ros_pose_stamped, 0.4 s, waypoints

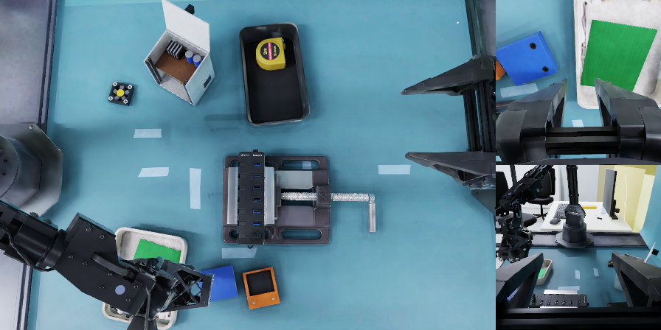R 2 -181 322, 0 100 3, 100 0 3, 70. L -182 152 87, 1 0 -100, 15 99 1, 27. Camera -152 4 806, 22 3 -98, 0 -100 -3
right_pose: {position: {x: 0.0020, y: -0.1808, z: 0.3219}, orientation: {x: -0.487, y: -0.499, z: -0.514, w: 0.499}}
right_gripper: {position: 0.0696}
left_pose: {position: {x: -0.1819, y: 0.1516, z: 0.0866}, orientation: {x: 0.075, y: 0.997, z: 0.003, w: 0.004}}
left_gripper: {position: 0.0267}

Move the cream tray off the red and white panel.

right_pose: {position: {x: 0.0019, y: -0.1806, z: 0.3219}, orientation: {x: -0.488, y: -0.499, z: -0.514, w: 0.499}}
left_pose: {position: {x: -0.1875, y: 0.1491, z: 0.0294}, orientation: {x: 0.070, y: 0.998, z: 0.001, w: 0.005}}
left_gripper: {position: 0.0276}
